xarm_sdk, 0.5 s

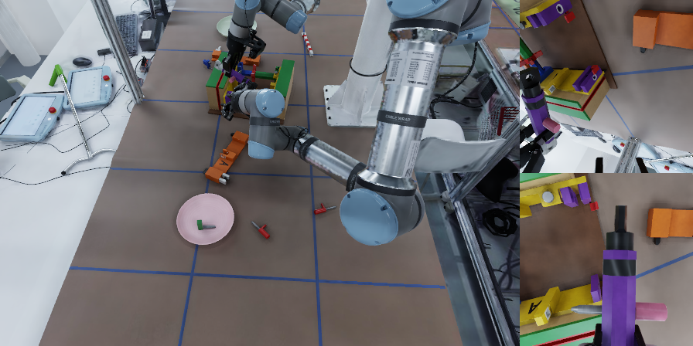R 538 66 231, 25 0 -97, 41 90 11, 31. L 529 257 252, 50 -65 -57, 46 76 -45, 35. Camera 377 1112 1026, 3 -58 -82, -100 -4 0
right.set_servo_cartesian([537.7, 66.2, 230.9, 173.6, 12.9, 154.0])
right.set_gripper_position(302)
left.set_servo_cartesian([529.0, 257.4, 252.2, -141.7, 43.0, 177.0])
left.set_gripper_position(335)

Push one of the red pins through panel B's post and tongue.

right.set_servo_cartesian([516.1, 62.9, 197.4, 177.3, 9.3, 161.7])
right.set_gripper_position(0)
left.set_servo_cartesian([507.3, 279.7, 248.8, -152.4, 47.1, 165.6])
left.set_gripper_position(338)
